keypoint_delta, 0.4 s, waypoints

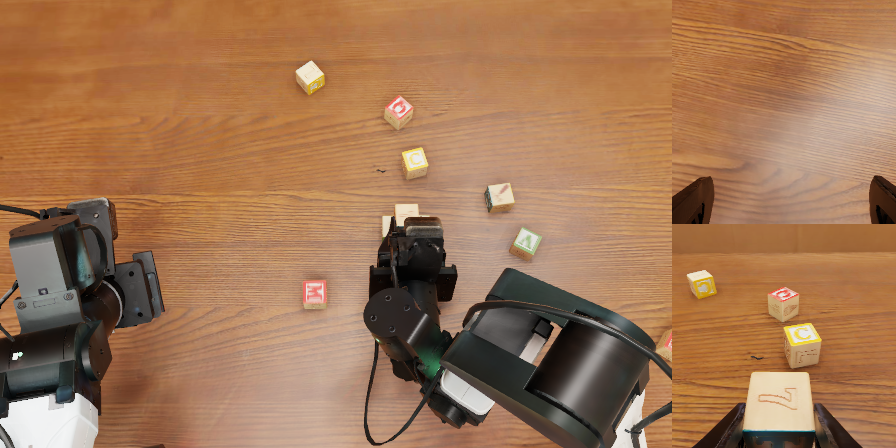R 72 846 309, -1 25 97, 100 1 1, 29. L -260 755 223, -10 83 55, 98 0 17, 71. Camera 907, -2 94 35, 100 2 0

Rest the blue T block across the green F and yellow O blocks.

R501507500512504499487503499 L500500500504500501496500499
